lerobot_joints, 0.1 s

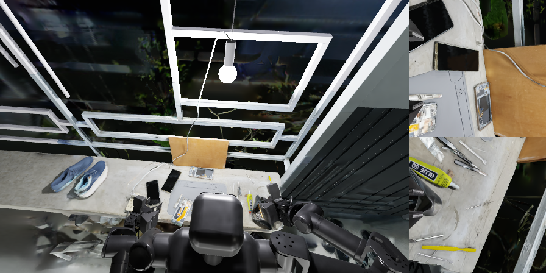R joints -55 -105 86 -148 -89 28 -32, 310 -308 160, 59 9 -80, 34 -93 14, 17. L joints 62 13 44 -159 30 48 -27, 254 322 163, 78 -24 -58, -28 -96 3, 70. Camera -73 19 1199, 62 4 -79, 6 -100 0
{"right_j1.pos": -54.9, "right_j2.pos": -104.9, "right_j3.pos": 85.9, "right_j4.pos": -147.9, "right_j5.pos": -89.4, "right_j6.pos": 27.8, "right_j7.pos": -32.2, "right_grip.pos": 16, "left_j1.pos": 61.6, "left_j2.pos": 13.0, "left_j3.pos": 43.9, "left_j4.pos": -158.8, "left_j5.pos": 30.1, "left_j6.pos": 48.3, "left_j7.pos": -26.7, "left_grip.pos": 67}

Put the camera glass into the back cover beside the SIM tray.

{"right_j1.pos": -57.9, "right_j2.pos": -110.9, "right_j3.pos": 84.1, "right_j4.pos": -138.4, "right_j5.pos": -86.8, "right_j6.pos": 23.3, "right_j7.pos": -11.5, "right_grip.pos": 16, "left_j1.pos": 64.1, "left_j2.pos": 15.8, "left_j3.pos": 44.6, "left_j4.pos": -158.1, "left_j5.pos": 34.6, "left_j6.pos": 46.0, "left_j7.pos": -22.6, "left_grip.pos": 66}
